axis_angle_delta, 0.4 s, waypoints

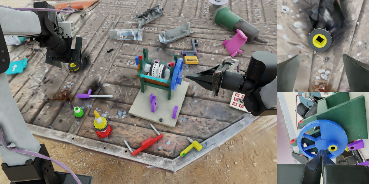R 350 -65 103, 38 92 -11, -37 4 -93, 0. L 430 393 45, 48 4 -88, 5 -100 -1, 79. Camera -82 1 558, 61 15 -78, 15 -99 -8

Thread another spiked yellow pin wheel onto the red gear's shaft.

right position: 0.0 0.1 0.0; rotation: -0.45 -0.16 0.88 0.5
left position: 0.8 0.2 0.3; rotation: -0.07 -0.51 -0.86 2.2; gripper: 7.9
